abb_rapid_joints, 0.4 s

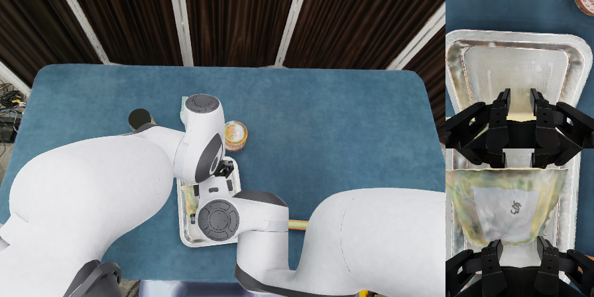R joints 157 -20 -128 -149 -67 160 32, 345 16 41, 17 4 -98, 22 -97 0, 46. L joints -21 22 -2 -129 -11 138 -72, 438 40 36, -25 -4 -97, 22 -98 -1, 28. Camera 230 -2 849, 36 2 -93, 7 -100 1
T_ROB_R: MoveAbsJ [157.0,-19.8,-128.4,-149.5,-67.3,160.5,32.3], vmax, fine, tool0;
T_ROB_R: g_MoveTo 46.2;
T_ROB_L: MoveAbsJ [-21.0,21.9,-2.1,-128.8,-10.8,138.3,-71.6], vmax, fine, tool0;
T_ROB_L: g_MoveTo 28.2;

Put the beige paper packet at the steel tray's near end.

T_ROB_R: MoveAbsJ [157.0,-19.6,-128.3,-149.8,-67.0,160.8,32.4], vmax, fine, tool0;
T_ROB_L: MoveAbsJ [-21.0,21.7,-2.1,-128.7,-10.9,138.3,-71.7], vmax, fine, tool0;
T_ROB_L: g_MoveTo 28.1;
